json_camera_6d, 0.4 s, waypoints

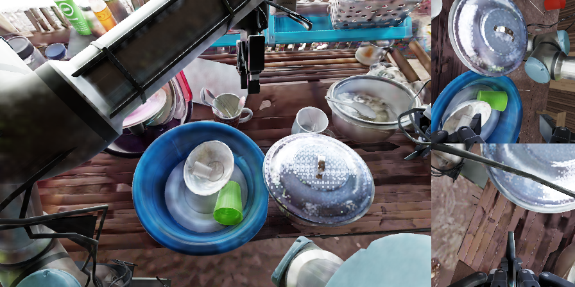R 472 13 587, 8 61 79, -38 -71 59, 11. L 70 -113 545, 5 94 33, 8 32 -94, 76. Camera 768, -3 -46 -89
{"right": {"position": [0.472, 0.013, 0.587], "rotation": [-0.920, 0.351, -0.175, -0.384, -0.713, 0.587], "gripper": 0.011}, "left": {"position": [0.070, -0.113, 0.545], "rotation": [0.995, -0.074, 0.061, 0.082, 0.321, -0.943], "gripper": 0.076}}

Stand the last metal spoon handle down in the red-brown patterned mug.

{"right": {"position": [0.394, -0.025, 0.608], "rotation": [-0.707, 0.679, -0.197, -0.687, -0.596, 0.415], "gripper": 0.000}, "left": {"position": [0.071, -0.115, 0.542], "rotation": [0.993, -0.087, 0.074, 0.097, 0.307, -0.947], "gripper": 0.075}}
